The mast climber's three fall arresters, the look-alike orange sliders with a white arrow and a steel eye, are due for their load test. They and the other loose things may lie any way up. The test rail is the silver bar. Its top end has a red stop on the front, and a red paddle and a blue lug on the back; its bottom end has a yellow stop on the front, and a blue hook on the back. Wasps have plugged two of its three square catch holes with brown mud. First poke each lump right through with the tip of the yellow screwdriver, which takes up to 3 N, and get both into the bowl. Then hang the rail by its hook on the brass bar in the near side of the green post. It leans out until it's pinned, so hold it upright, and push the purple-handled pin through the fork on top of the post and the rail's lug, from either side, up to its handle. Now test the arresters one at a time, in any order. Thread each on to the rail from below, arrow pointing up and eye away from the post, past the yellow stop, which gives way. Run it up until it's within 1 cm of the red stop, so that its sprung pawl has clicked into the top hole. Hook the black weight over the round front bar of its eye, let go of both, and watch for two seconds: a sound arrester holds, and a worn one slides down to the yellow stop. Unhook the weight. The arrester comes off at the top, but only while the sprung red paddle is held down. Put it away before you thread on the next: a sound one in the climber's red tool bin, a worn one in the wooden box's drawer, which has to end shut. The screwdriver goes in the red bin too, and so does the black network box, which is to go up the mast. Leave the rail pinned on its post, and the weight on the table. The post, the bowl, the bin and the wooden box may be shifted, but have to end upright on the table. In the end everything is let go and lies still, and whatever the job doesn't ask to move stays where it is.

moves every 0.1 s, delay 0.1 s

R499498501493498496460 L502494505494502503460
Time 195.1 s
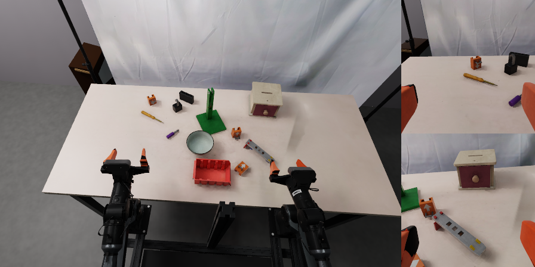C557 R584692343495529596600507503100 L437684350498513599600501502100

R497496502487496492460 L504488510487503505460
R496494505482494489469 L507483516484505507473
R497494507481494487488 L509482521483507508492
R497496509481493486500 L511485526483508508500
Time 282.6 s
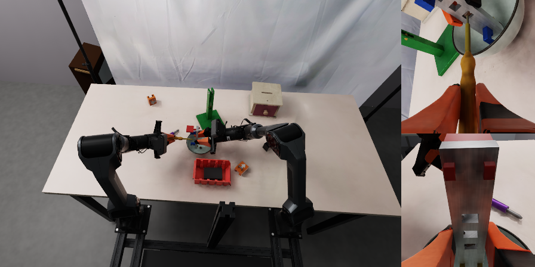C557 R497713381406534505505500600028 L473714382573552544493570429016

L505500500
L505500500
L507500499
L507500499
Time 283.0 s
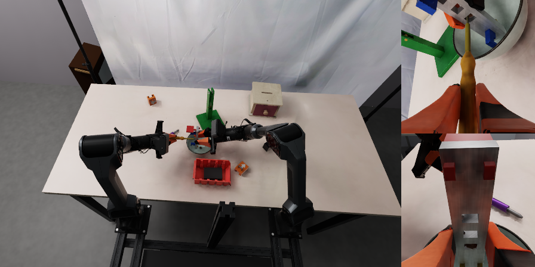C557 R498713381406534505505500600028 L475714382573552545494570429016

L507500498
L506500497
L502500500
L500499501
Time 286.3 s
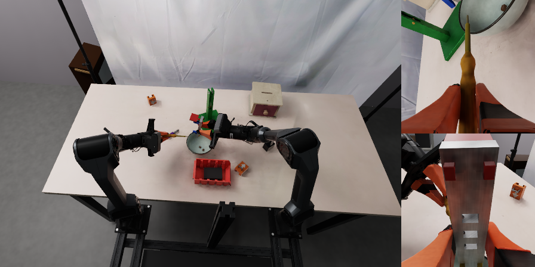C557 R501696385408525532530490595028 L465712385569553549493573432016

R518484523503521501490 L507488537510490512490
R515491520502517500490 L508486534509491510490
R516494519501516499490 L513482531508490509490
R517494519500516499490 L518479528507488509490
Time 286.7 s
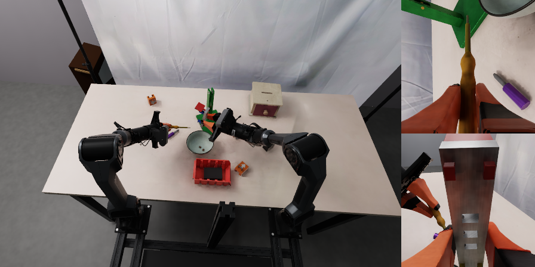C557 R506688392417520552550486585028 L468709395558555560490578438016

R517495518500515499490 L519479524507489508490
R519496517499516499490 L523479515504489506490
R521496516498517499490 L528480508501489504490
R520498513497516499490 L529481503499490503490
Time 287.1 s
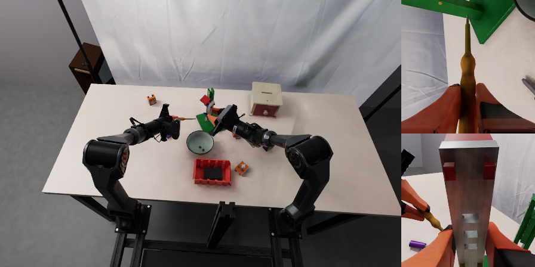C557 R512684398427518566564485575028 L476703401546556569491580441016

R520499511496515500490 L530485494496492501490
R520501510495514500490 L531489486494494500490
R521502509495514499490 L533491480492495500490
R515504506496510499490 L522493486494497500490
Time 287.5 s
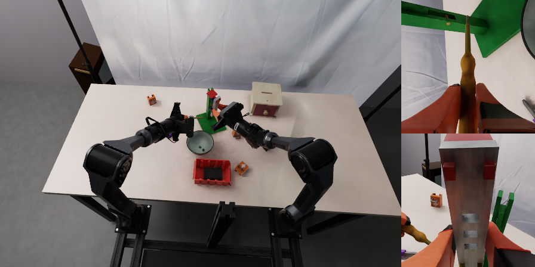C557 R518682402439519577576488564028 L487699398539560570494577437016

R512508507495509499490 L520495483494498499490
R511511510494510499490 L523496479492499498490
R512512512492512499490 L528496473490500498490
R509510510494509500490 L522495480493501498490
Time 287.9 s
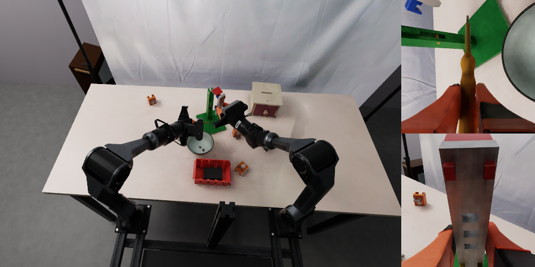C557 R523683405449522583584491554028 L495699390537566565496571430016

R506514512493508500490 L520496478493502499490
R504519514493508500490 L522497474492503499490
R504523516491510499490 L525497468490504499490
R503520511493507499490 L519496476493503499490
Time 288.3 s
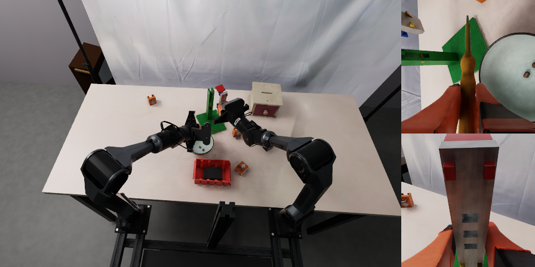C557 R525685409457526587589496545028 L502698381539572557495563423016

R501517507494505499490 L518496475493503499490
R500515505495503499490 L519496472492504499490
R499515505495503498490 L523496466490505498490
R499513504496502498490 L517497475493504499490
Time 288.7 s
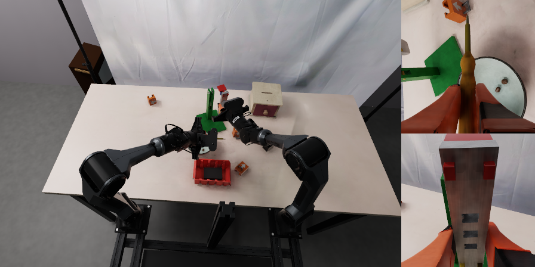C557 R527688412464530588592500538028 L508698371542577548493555417016

R499511502497501498490 L516496474493505499490
R498508500498499498490 L516496470493506499490
R498507500498499498490 L519495463491507499490
R498507500 L514495473494505499490
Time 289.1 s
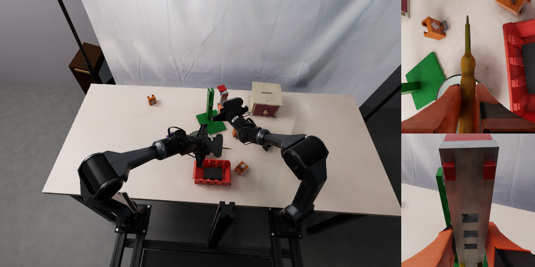C557 R527690412465532588593501536028 L513698360545581537489546412016

R498507500 L512496472492505499490
R498506500 L512497468490506499490
R499504500 L511497473492505500490
R499502500 L503503480489502501490
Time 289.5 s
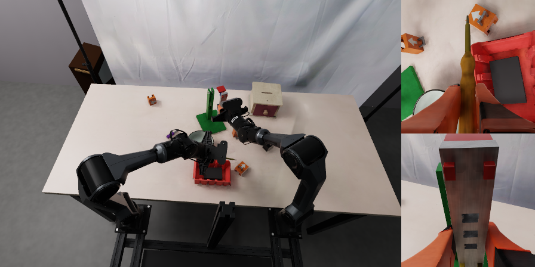C557 R526691412465533588593500537028 L517698350547584526485536408016

L495509488486497503490
L489515491482494504490
L486519495480492505490
L486521495478492504490
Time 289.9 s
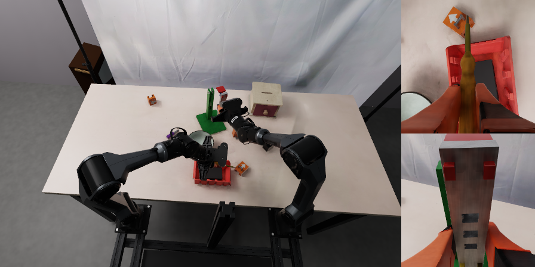C557 R526691412465534587593500537028 L516700344544589513487521403016

L487519494477492503490
L489515493477493502490
L491512492477493501490
L494511492479494499490
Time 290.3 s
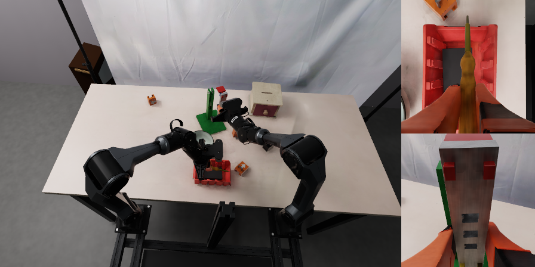C557 R526691412465534587593500537028 L511705341541591495498495400016

L496512493480495498490
L498519496486497499490
L499524497491498499490
L498521497495500500490
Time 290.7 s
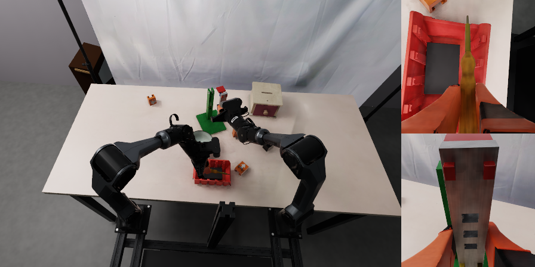C557 R526691412465534587593500537028 L511708340543588481504476403016

L498521499
L499520502
L498520502
L498518501
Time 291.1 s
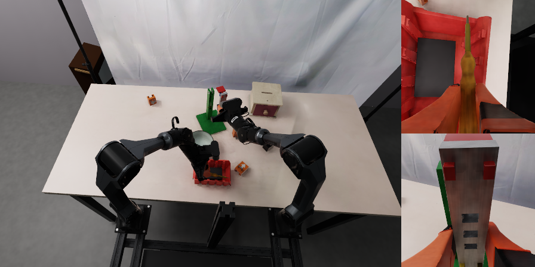C557 R526691412465534587593500537028 L511714339543587478504474404016

L498516501
L498515501
L498514500
L498513500
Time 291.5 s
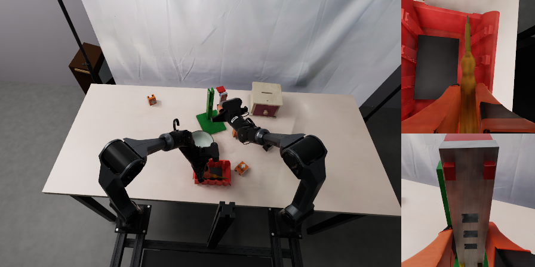C557 R526691412465534587593500537028 L511717339544587479505474404016

L498512500
L498512500
L497510500
L497508499
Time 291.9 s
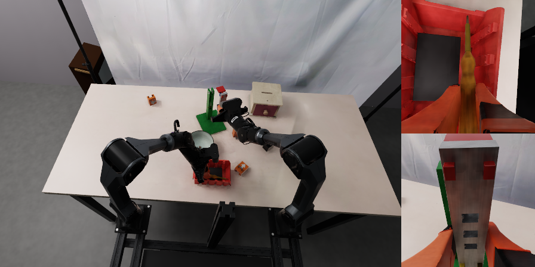C557 R526691412465534587593500537028 L511719339544587479505474404016

L497506499
L498506499
L498506500
L497506500
L498505500500501501514
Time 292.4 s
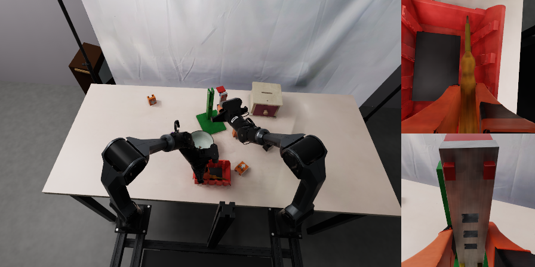C557 R526691412465534587593500537028 L511720339543587478505474404016

L499503500500501501508
hold
hold
hold
